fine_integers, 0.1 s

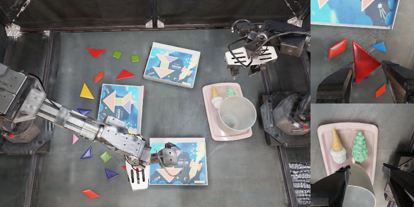R 127 -281 143, -2 -2 -100, 9 -100 2, 45. L -169 81 73, -10 5 -99, -99 -10 9, 40. Camera -279 25 918, 37 -1 -93, -3 -100 0
12666,-28125,14306,31195,1356,-361,4495,-16930,8073,7268,23025,-20855,-1662,4006

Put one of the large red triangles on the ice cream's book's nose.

12670,-28120,14303,31181,1361,-384,4540,-17727,4039,8658,22349,-20860,-1684,2930
